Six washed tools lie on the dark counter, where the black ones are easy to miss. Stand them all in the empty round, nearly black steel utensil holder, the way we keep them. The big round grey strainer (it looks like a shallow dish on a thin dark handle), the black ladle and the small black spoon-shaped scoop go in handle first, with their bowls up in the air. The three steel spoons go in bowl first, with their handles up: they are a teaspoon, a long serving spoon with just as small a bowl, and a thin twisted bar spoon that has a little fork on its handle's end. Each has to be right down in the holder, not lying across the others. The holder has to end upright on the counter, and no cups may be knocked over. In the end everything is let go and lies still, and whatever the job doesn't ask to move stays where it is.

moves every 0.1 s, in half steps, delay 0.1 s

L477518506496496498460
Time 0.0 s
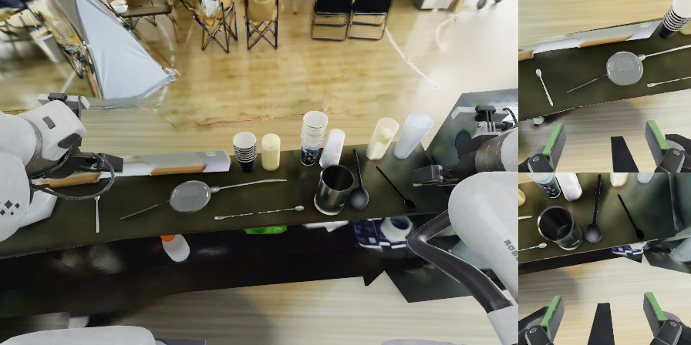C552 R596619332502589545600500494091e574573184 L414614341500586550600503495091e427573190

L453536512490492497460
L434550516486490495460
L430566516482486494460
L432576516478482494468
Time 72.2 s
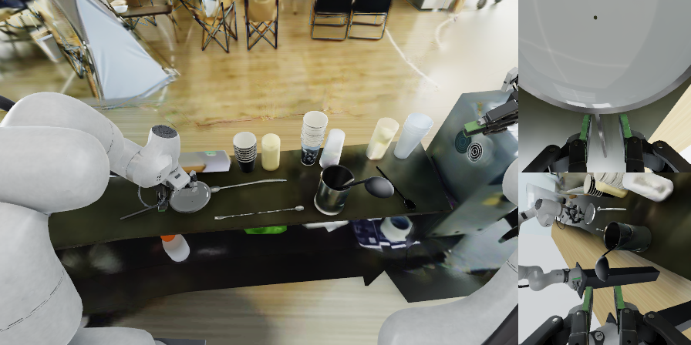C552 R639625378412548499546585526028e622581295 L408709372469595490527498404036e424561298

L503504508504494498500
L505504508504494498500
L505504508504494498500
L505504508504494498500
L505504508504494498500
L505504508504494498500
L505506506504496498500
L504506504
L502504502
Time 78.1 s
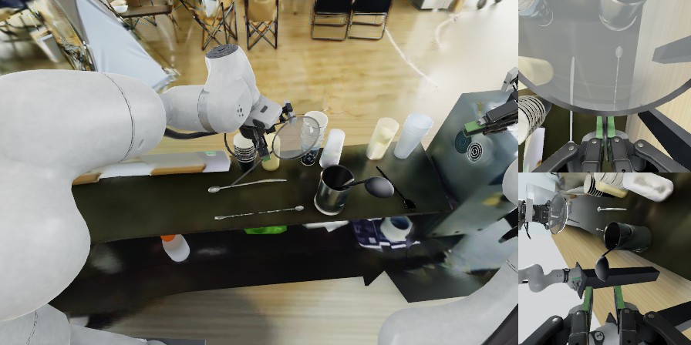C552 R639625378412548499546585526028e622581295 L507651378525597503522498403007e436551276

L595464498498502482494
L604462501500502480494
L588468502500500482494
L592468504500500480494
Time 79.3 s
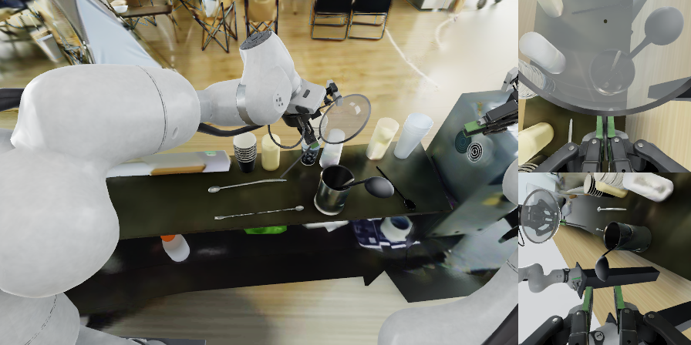C552 R639625378412548499546585526028e622581295 L544638380546588506518497402007e442555283

L598470504502500474494
L604468505502502472494
L592472504502502476494
L584480503502504478494
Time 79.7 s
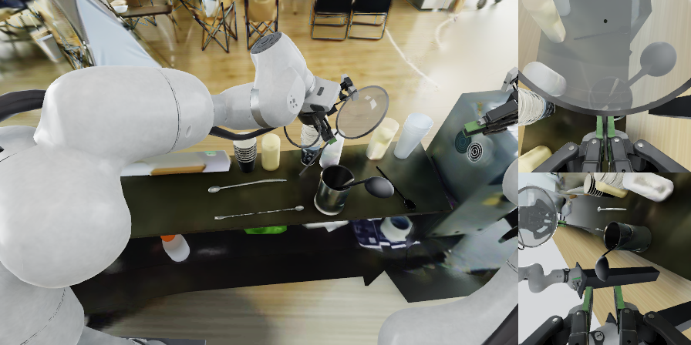C552 R639625378412548499546585526028e622581295 L556635380555583508519497402007e445557287

L576484504502504480494
L568488504504506480494
L562490503504506482494
L552490500503506484494
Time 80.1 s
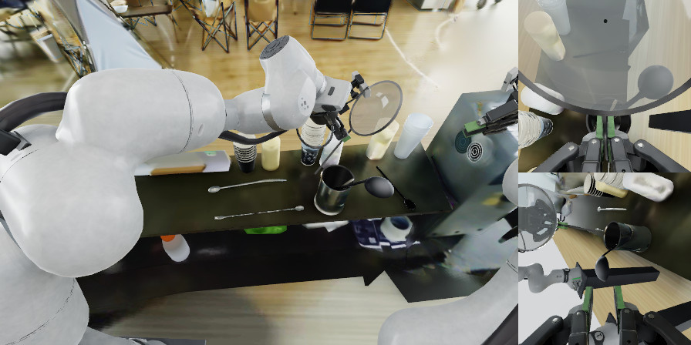C552 R639625378412548499546585526028e622581295 L564634381561579509518497402007e447559290

L546490500503504486494
L540488499503504486494
L538488497503504488494
L536488497503504488494
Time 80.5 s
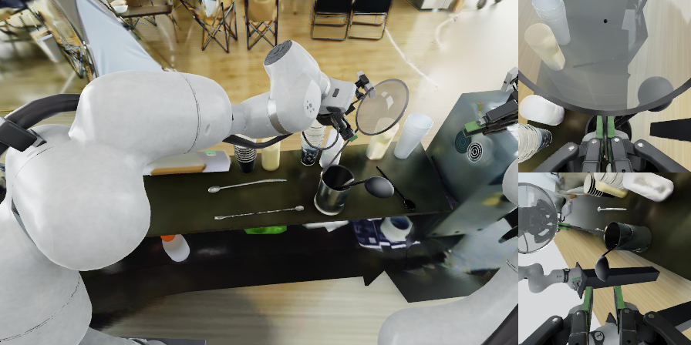C552 R639625378412548499546585526028e622581295 L568634381564577509518497402007e448561291

L536488497503504488494
L532490497503504490494
L526490498501504492494
L520492498501504492494
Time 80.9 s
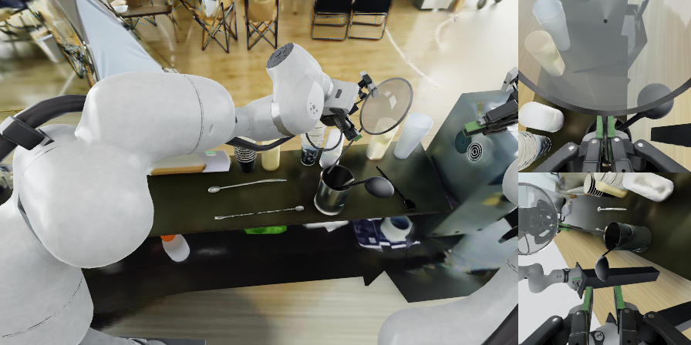C552 R639625378412548499546585526028e622581295 L571634381565575510518497402007e448561292

L518490498501504494494
L516490497503504494494
L516490495503504494494
L514490495503504494494
L514492495503504494494
L514492495501504494494
L514492495501504494494
L514492495501504494494
L514490495503504494494
L514490495503504494494
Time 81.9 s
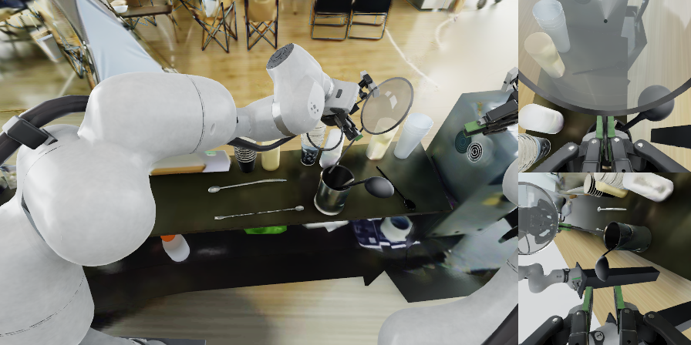C552 R639625378412548499546585526028e622581295 L571633382566574509517497402007e449562293

L512492495
L510494497
L510494497
L510494497
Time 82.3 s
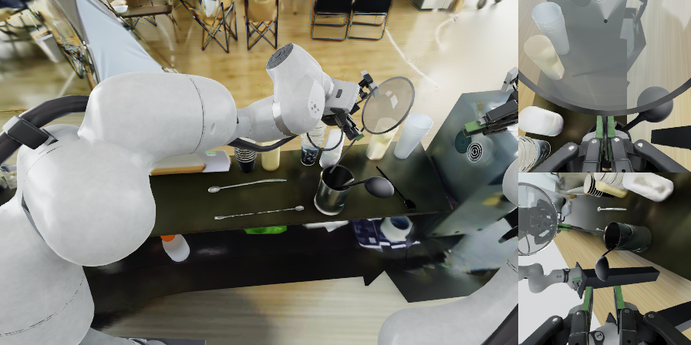C552 R639625378412548499546585526028e622581295 L572633382567574509517497401007e449562293

L510494497
L510494497
L510494497
L508496497
L504498498
hold
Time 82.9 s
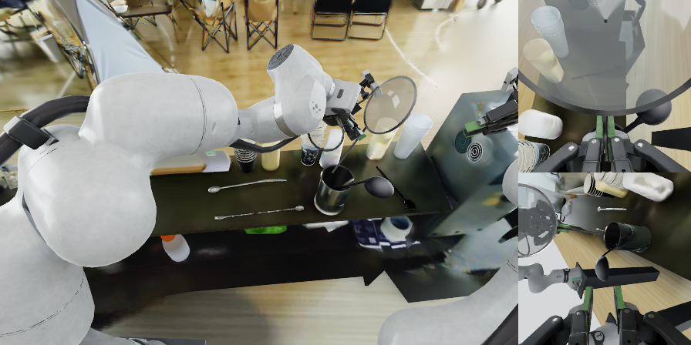C552 R639625378412548499546585526028e622581295 L573632381568573509516497401007e449562292

hold
hold
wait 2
L496530502
L494560499
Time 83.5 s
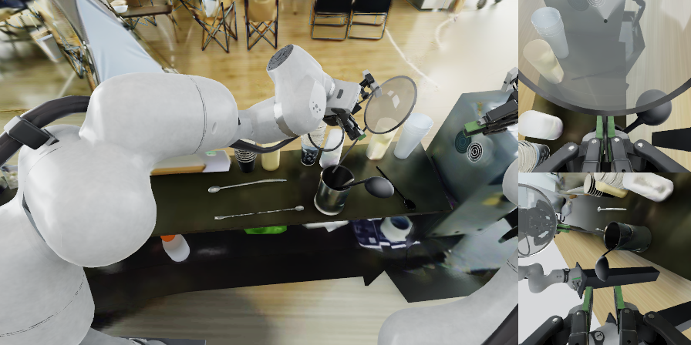C552 R639625378412548499546585526028e622581295 L573633381568573509516497401007e449562293

L494558497
L493576493
L493582491
L491590489
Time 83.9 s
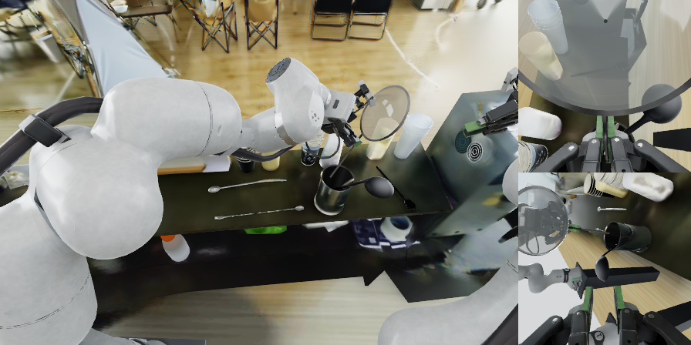C552 R639625378412548499546585526028e622581295 L572643382568573509516497401007e450564296

L491572487
L491574487
L489576487
L489578489
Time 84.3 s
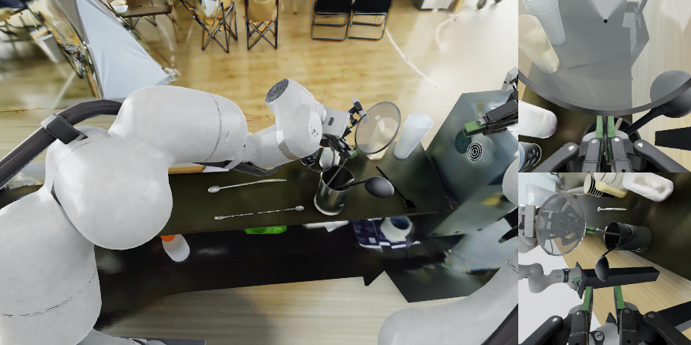C552 R639625378412548499546585526028e622581295 L572655382568573509516498401007e451568299

L489560489
L491554489
L491544489
L493538489
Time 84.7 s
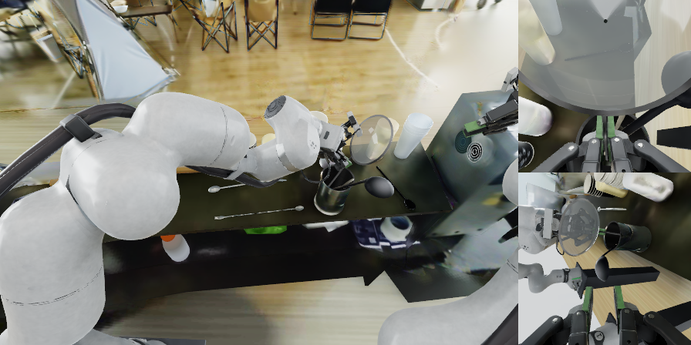C552 R639625378412548499546585526028e622581295 L571665382568573510516498401007e452571303

L493534489
L493526489
L493520489
L495514488
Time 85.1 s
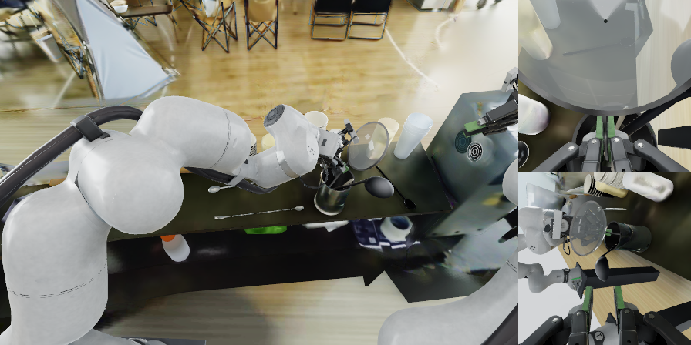C552 R639625378412548499546585526028e622581295 L570671382568573510516498401007e452573305

L495512488
L495512488
L495512488
L493512487
